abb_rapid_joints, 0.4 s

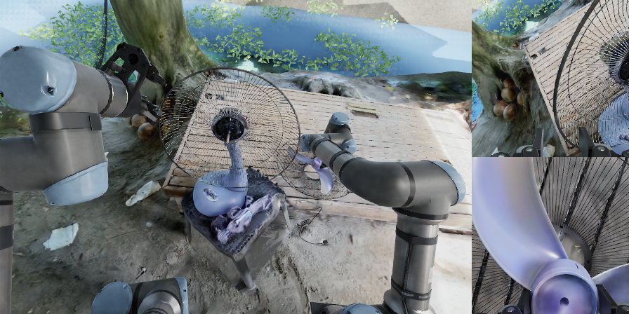R joints -83 -132 -79 -59 90 80, 731 -396 108, 0 0 -100, -96 -28 0, 65. L joints -79 -56 -92 -75 81 43, 388 250 712, 73 0 -68, -40 -81 -43, 39. Camera -55 1 1068, 63 4 -77, 8 -100 1
T_ROB_R: MoveAbsJ [-82.9,-131.8,-79.4,-58.6,90.1,80.2], vmax, fine, tool0;
T_ROB_R: g_MoveTo 65.2;
T_ROB_L: MoveAbsJ [-78.5,-56.5,-92.0,-74.9,81.3,43.2], vmax, fine, tool0;
T_ROB_L: g_MoveTo 39.1;

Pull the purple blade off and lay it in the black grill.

T_ROB_R: MoveAbsJ [-83.2,-137.1,-78.3,-55.0,90.1,80.1], vmax, fine, tool0;
T_ROB_R: g_MoveTo 48.2;
T_ROB_L: g_MoveTo 39.9;
